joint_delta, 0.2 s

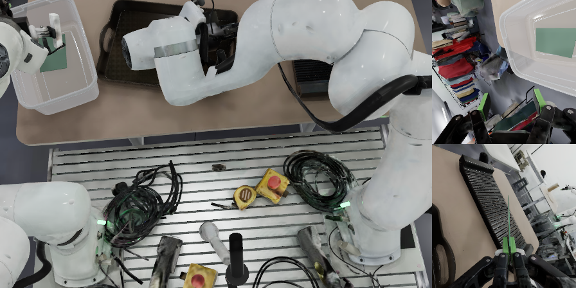R joints 34 27 30 -99 -61 69 87, 446 -104 169, 39 -85 -36, -40 -51 76, 2. L joints -1 -45 13 -164 62 163 40, 455 475 241, 72 27 -64, -65 -6 -75, 73. Camera -174 13 1043, 33 -1 -94, -7 -100 -2

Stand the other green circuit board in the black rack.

R488495478489509508587498 L500500500500500500500501
